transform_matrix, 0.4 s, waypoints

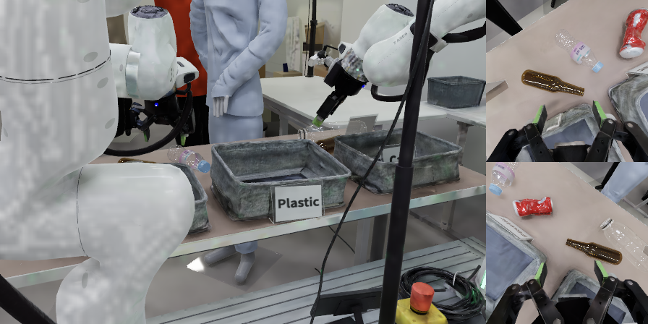R 477 -212 146, 52 21 -83, 59 -79 17, 84. L 495 216 129, 46 -12 -88, -41 -91 -9, 83. Camera -504 401 438, 88 -34 -34, -36 -93 0
right matrix: 0.621 0.587 0.519 0.477 0.575 -0.792 0.208 -0.212 0.533 0.169 -0.829 0.146; gripper: 0.084
left matrix: 0.787 -0.409 0.463 0.495 -0.400 -0.908 -0.122 0.216 0.470 -0.089 -0.878 0.129; gripper: 0.083

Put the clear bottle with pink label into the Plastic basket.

left matrix: 0.978 0.002 0.207 0.556 -0.007 -0.999 0.042 0.169 0.207 -0.042 -0.977 0.117; gripper: 0.079
